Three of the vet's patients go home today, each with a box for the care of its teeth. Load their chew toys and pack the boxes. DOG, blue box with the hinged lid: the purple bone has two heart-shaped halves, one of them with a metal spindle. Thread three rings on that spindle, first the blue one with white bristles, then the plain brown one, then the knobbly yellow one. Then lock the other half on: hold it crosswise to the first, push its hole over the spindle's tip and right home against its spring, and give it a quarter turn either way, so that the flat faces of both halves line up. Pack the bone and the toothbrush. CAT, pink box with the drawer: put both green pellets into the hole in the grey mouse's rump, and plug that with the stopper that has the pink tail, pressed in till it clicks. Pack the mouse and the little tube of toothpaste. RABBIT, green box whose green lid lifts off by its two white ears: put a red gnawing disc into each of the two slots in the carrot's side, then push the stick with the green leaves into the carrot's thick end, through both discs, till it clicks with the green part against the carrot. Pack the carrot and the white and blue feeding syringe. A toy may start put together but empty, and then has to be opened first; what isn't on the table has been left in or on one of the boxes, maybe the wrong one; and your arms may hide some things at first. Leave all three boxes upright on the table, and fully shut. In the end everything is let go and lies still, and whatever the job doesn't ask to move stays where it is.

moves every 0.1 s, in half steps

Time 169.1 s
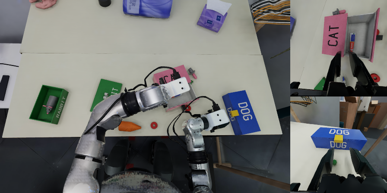C574 R593659277593530522524496403038e555645220 L530650301534586537540523411019e479606269

R478474514505470498500 L440472486494488495500
R483468514506468496500 L427474486494484493500
R485472517508476497500 L457478489496492494500
R478478519507474499500 L458486487497492492500e452500500
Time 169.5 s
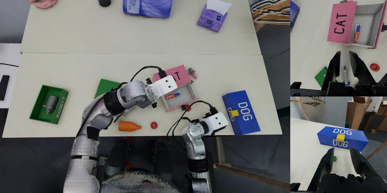C574 R590658277588531535539495408038e555646213 L518647300531587539549521415022e470610269

R475482515504472500500e502502477 L442492493496488494500e435498497
R472482513504466500500e505500469 L428500484493486492500
R480478515506476501500 L462500478493494492500
R483474514507476499500 L456494486495492491505
